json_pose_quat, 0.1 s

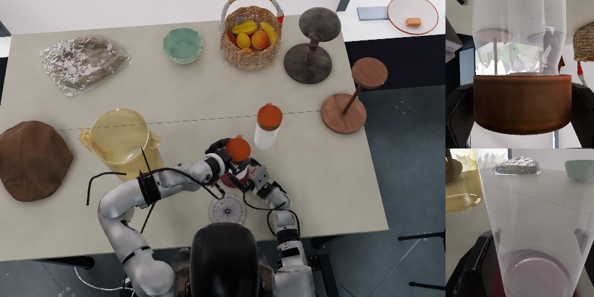R 344 -37 55, 70 71 -1, 71 -70 -2, 64. L 343 -43 173, 57 -66 -48, 76 65 1, 68. Camera -3 -5 1077, 36 1 -93, -2 -100 -1
{"right": {"position": [0.344, -0.037, 0.055], "rotation": [0.279, -0.656, -0.269, -0.648], "gripper": 0.064}, "left": {"position": [0.343, -0.043, 0.173], "rotation": [0.463, 0.362, 0.781, -0.210], "gripper": 0.068}}

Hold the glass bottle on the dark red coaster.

{"right": {"position": [0.344, -0.036, 0.056], "rotation": [0.215, -0.678, -0.212, -0.670], "gripper": 0.023}, "left": {"position": [0.340, -0.042, 0.171], "rotation": [0.476, 0.277, 0.818, -0.164], "gripper": 0.028}}
